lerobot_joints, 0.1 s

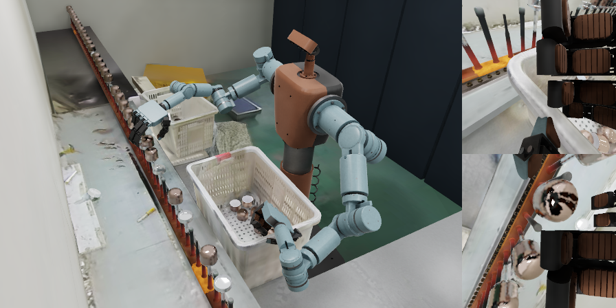R joints 158 -86 53 51 -142 27 -22, 644 -208 385, 5 -22 -97, -100 -8 -3, 91, tips -75 -59 118, -99 -161 117, -77 -177 113, -14 -82 62, 5 -92 53. L joints -125 -40 -75 48 -118 -126 -32, 361 421 285, 60 -4 -80, -3 -100 2, 5, tips -72 83 99, -71 112 107, -37 87 74, -12 82 61, 8 91 53. Camera 784 1241 1264, -28 -78 -56, -94 34 0
{"right_j1.pos": 157.8, "right_j2.pos": -86.1, "right_j3.pos": 53.4, "right_j4.pos": 50.6, "right_j5.pos": -141.6, "right_j6.pos": 27.2, "right_j7.pos": -22.4, "right_grip.pos": 63, "right_thumb_x.pos": -75.4, "right_thumb_y.pos": -58.8, "right_thumb_z.pos": 117.7, "right_index_x.pos": -99.0, "right_index_y.pos": -161.3, "right_index_z.pos": 117.2, "right_middle_x.pos": -77.2, "right_middle_y.pos": -177.2, "right_middle_z.pos": 112.6, "right_ring_x.pos": -14.1, "right_ring_y.pos": -81.7, "right_ring_z.pos": 62.0, "right_little_x.pos": 5.3, "right_little_y.pos": -92.2, "right_little_z.pos": 53.3, "left_j1.pos": -125.0, "left_j2.pos": -40.1, "left_j3.pos": -75.0, "left_j4.pos": 48.3, "left_j5.pos": -118.1, "left_j6.pos": -126.3, "left_j7.pos": -31.6, "left_grip.pos": 3, "left_thumb_x.pos": -72.1, "left_thumb_y.pos": 83.4, "left_thumb_z.pos": 99.5, "left_index_x.pos": -71.1, "left_index_y.pos": 112.4, "left_index_z.pos": 106.9, "left_middle_x.pos": -37.3, "left_middle_y.pos": 86.5, "left_middle_z.pos": 74.5, "left_ring_x.pos": -12.1, "left_ring_y.pos": 82.3, "left_ring_z.pos": 60.8, "left_little_x.pos": 8.5, "left_little_y.pos": 91.5, "left_little_z.pos": 52.6}

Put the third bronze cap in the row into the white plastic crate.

{"right_j1.pos": 157.3, "right_j2.pos": -86.1, "right_j3.pos": 53.0, "right_j4.pos": 49.4, "right_j5.pos": -140.1, "right_j6.pos": 25.8, "right_j7.pos": -23.9, "right_grip.pos": 65, "right_thumb_x.pos": -75.2, "right_thumb_y.pos": -59.3, "right_thumb_z.pos": 117.5, "right_index_x.pos": -98.8, "right_index_y.pos": -160.8, "right_index_z.pos": 117.3, "right_middle_x.pos": -76.9, "right_middle_y.pos": -176.7, "right_middle_z.pos": 112.8, "right_ring_x.pos": -14.1, "right_ring_y.pos": -82.0, "right_ring_z.pos": 62.6, "right_little_x.pos": 5.4, "right_little_y.pos": -92.3, "right_little_z.pos": 53.6, "left_j1.pos": -125.0, "left_j2.pos": -40.1, "left_j3.pos": -75.0, "left_j4.pos": 48.3, "left_j5.pos": -118.1, "left_j6.pos": -126.3, "left_j7.pos": -31.6, "left_grip.pos": 0, "left_thumb_x.pos": -72.1, "left_thumb_y.pos": 83.3, "left_thumb_z.pos": 99.5, "left_index_x.pos": -71.0, "left_index_y.pos": 112.1, "left_index_z.pos": 106.7, "left_middle_x.pos": -37.3, "left_middle_y.pos": 86.7, "left_middle_z.pos": 74.7, "left_ring_x.pos": -12.1, "left_ring_y.pos": 82.4, "left_ring_z.pos": 60.9, "left_little_x.pos": 8.5, "left_little_y.pos": 91.6, "left_little_z.pos": 52.8}
